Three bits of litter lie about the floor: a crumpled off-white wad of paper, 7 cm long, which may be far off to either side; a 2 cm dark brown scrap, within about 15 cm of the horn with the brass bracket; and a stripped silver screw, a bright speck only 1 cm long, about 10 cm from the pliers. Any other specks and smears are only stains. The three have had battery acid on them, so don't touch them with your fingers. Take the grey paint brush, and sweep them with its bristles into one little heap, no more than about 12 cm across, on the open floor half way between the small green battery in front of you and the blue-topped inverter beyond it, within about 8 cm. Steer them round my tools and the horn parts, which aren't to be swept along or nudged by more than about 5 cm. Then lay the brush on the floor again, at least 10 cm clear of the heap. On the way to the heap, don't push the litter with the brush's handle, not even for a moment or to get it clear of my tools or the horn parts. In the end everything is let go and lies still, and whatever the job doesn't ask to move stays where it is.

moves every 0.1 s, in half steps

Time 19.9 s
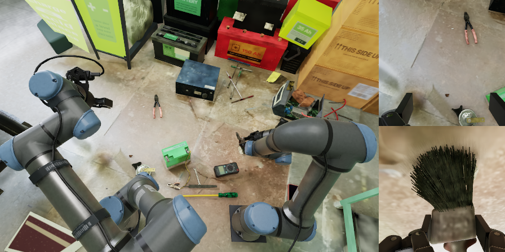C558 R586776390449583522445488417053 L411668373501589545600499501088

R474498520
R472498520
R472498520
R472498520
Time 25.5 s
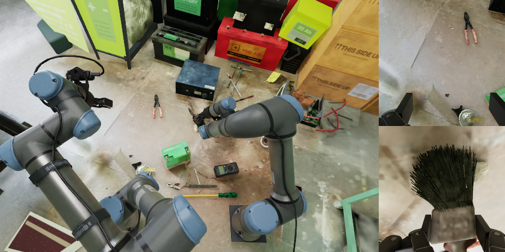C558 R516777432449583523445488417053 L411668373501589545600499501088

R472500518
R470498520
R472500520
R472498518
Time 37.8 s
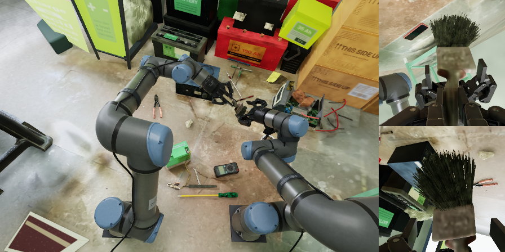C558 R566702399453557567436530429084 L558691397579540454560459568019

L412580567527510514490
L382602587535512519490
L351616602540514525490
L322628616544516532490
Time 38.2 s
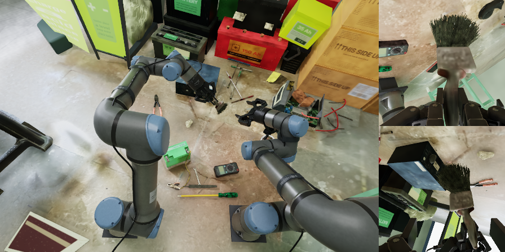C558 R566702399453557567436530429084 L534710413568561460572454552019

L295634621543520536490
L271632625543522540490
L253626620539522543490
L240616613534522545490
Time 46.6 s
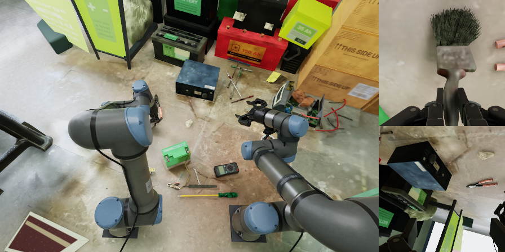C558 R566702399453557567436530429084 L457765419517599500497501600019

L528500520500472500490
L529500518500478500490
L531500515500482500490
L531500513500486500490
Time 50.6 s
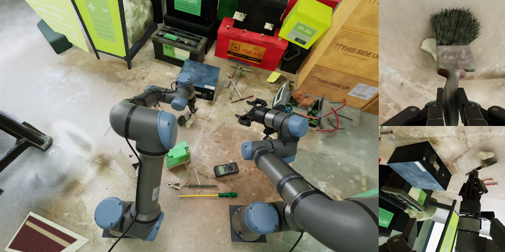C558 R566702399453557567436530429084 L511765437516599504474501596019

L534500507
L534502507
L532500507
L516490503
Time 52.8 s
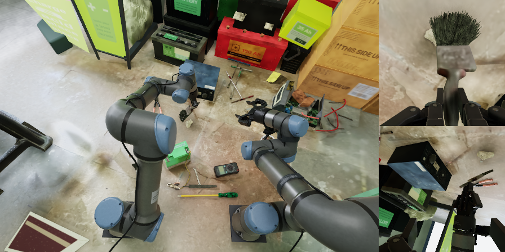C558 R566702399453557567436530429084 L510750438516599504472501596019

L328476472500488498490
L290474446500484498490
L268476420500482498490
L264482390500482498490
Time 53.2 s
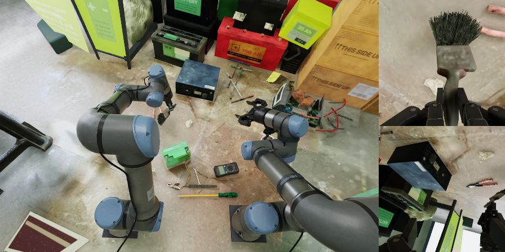C558 R566702399453557567436530429084 L472746427517598505463501593019

L276494365502480498490
L300506343502480498490
L333516334502480498490
L369526335502480498490
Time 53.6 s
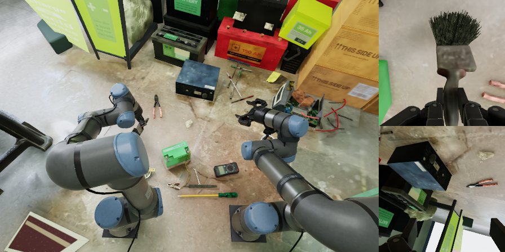C558 R566702399453557567436530429084 L440747403517598508453501588019

L406532350502482498490
L437534370502486498490
L460528402502490498490
L479520438500494498490
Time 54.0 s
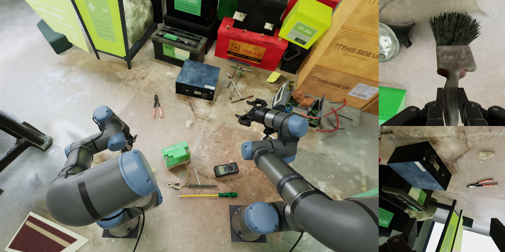C558 R566702399453557567436530429084 L426752377517598511444500583019

L492510473
L500504494
hold
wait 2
L502514500
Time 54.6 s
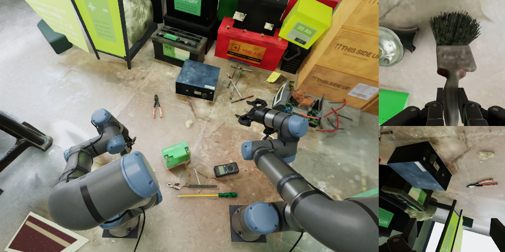C558 R566702399453557567436530429084 L425753375517598511444500583019

L504524500
L506534500
L508534503
L506524502
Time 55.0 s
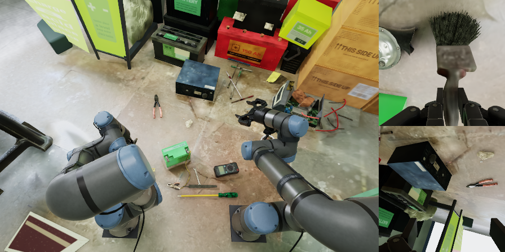C558 R566702399453557567436530429084 L426759375517598511444501583019

L506522502
L504524500
L506534500
L506534502
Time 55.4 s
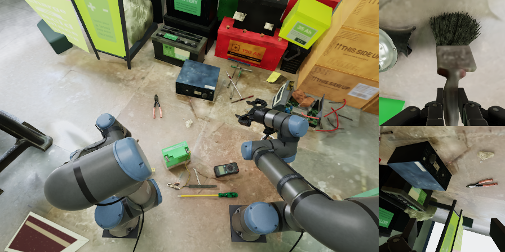C558 R566702399453557567436530429084 L427763376517598511444500583019

L506522502
L513512507
L521502512
L529502518
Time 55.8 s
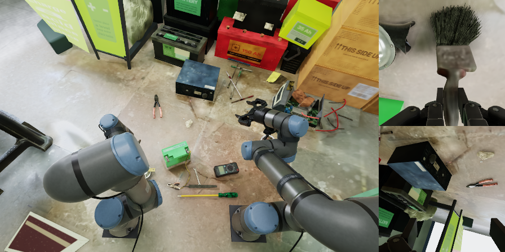C558 R566702399453557567436530429084 L430765377518598511444501583019

L525498518
L527500518
L525500518
L526500520
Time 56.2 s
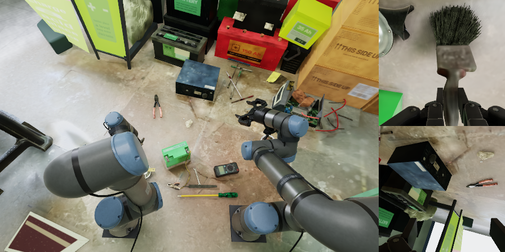C558 R566702399453557567436530429084 L434765380518598511444501583019

L525500518
L527500518
L527500518
L526500520
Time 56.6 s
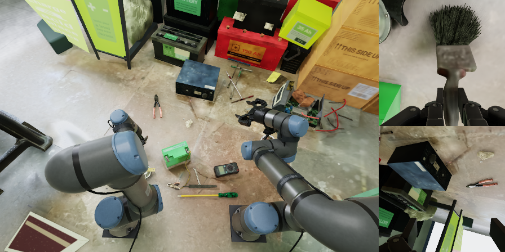C558 R566702399453557567436530429084 L439765383518598511444501583019

L525500518
L525500518
L527500518
L528500520
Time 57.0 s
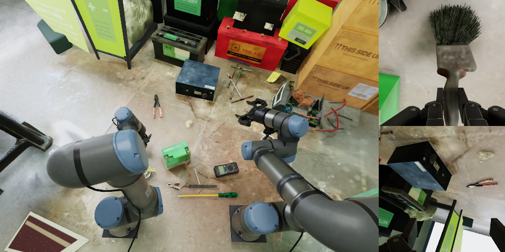C558 R566702399453557567436530429084 L444765387518598511444501583019

L527500518
L525500518
L525500518
L527500518
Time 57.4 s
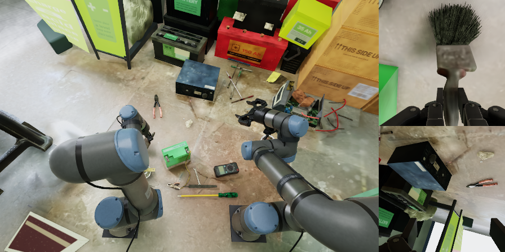C558 R566702399453557567436530429084 L449765390518598511444501583019

L527500518
L527500518
L526500520
L526500520
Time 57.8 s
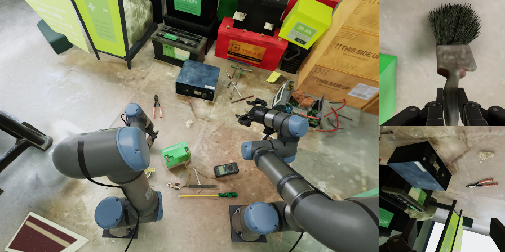C558 R566702399453557567436530429084 L454765393518598511444501583019

L525500518
L525500518
L527500518
L526500520
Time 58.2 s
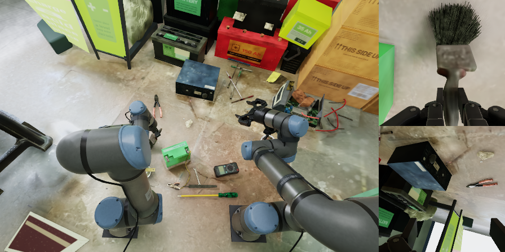C558 R566702399453557567436530429084 L458765396518598511444501583019

L525500518
L525500518500498500490
L527502518
L528502520
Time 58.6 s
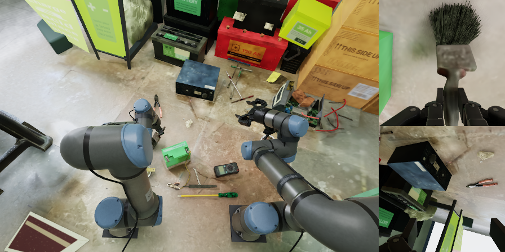C558 R566702399453557567436530429084 L463765399518598511443501582019

L527500518
L525500518
L525500518500498500490
L526502520
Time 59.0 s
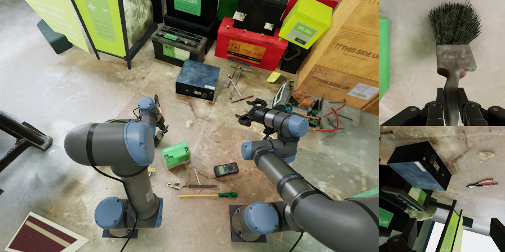C558 R566702399453557567436530429084 L467766403518598511443501582019

L526500520
L524500520
L524500520500498500490
L526502520
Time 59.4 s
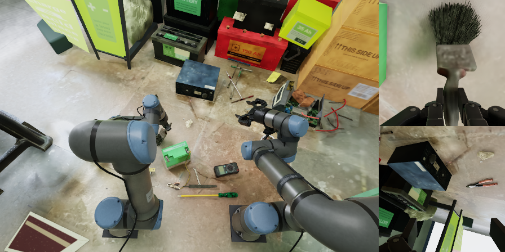C558 R566702399453557567436530429084 L472765407518598512442501581019

L525502518
L525500518500498500490
L525500518
L526500522500496500490
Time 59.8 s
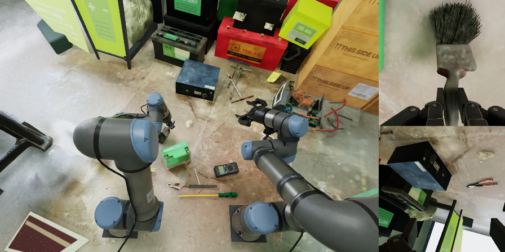C558 R566702399453557567436530429084 L477765410518598512441501581019

L524502520
L524502520
L525502518
L526500520500498500490
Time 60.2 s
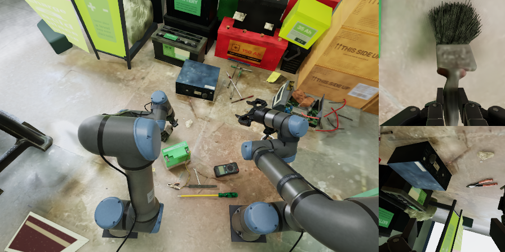C558 R566702399453557567436530429084 L482766414517598512440501580019

L524500520
L524500520
L524502520
L526502520500498500490
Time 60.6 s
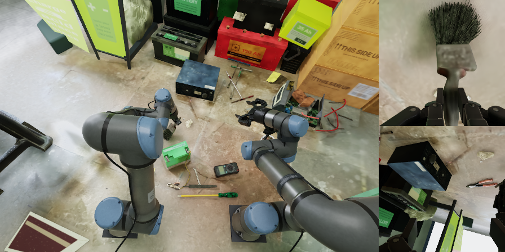C558 R566702399453557567436530429084 L486766417517598512439501579019

L524502520
L524500520
L524500520
L526500520
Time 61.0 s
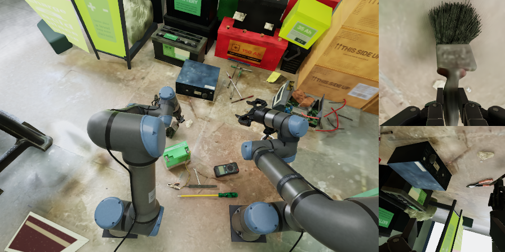C558 R566702399453557567436530429084 L491766421517598513439501579019

L525502518
L525502518
L524502520
L526500520
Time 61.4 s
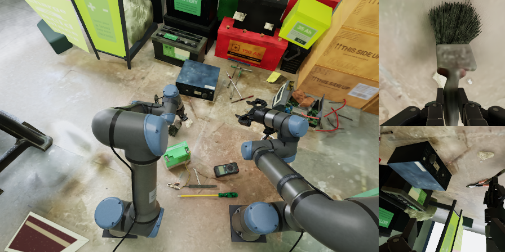C558 R566702399453557567436530429084 L495766424517598513439501579019

L524500520
L525502518
L524502520
L526502520
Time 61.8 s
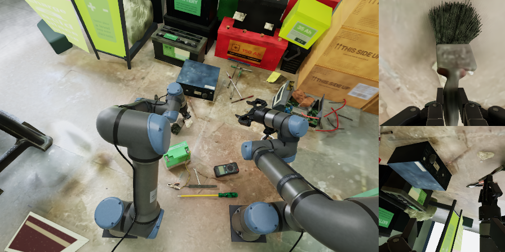C558 R566702399453557567436530429084 L500766428517598513439501579019

L524500520
L525502518
L526502520
L526502520
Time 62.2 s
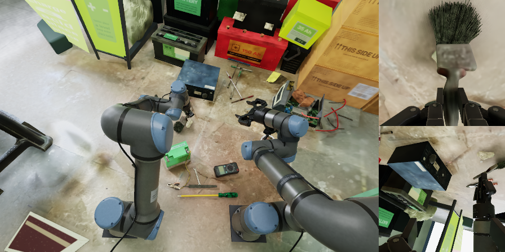C558 R566702399453557567436530429084 L504766431517598513439501579019

L524502520
L525502518
L527502518
L526500520
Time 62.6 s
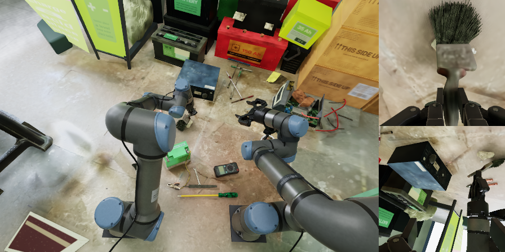C558 R566702399453557567436530429084 L509766435517598513439501579019

L524500520
L524502520
L527502518
L526502520
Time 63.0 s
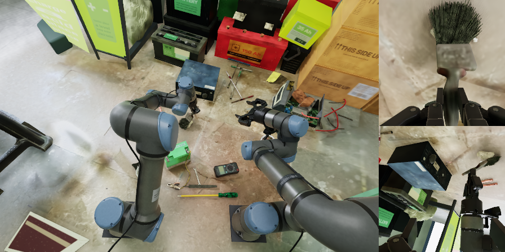C558 R566702399453557567436530429084 L514766438517598513439501579019

L525502518
L511492509
L500480500
L494468496
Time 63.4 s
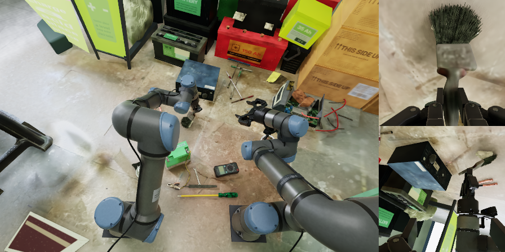C558 R566702399453557567436530429084 L516764440517598512439501579019

L494466498
L496466498
L496464502
L498462502
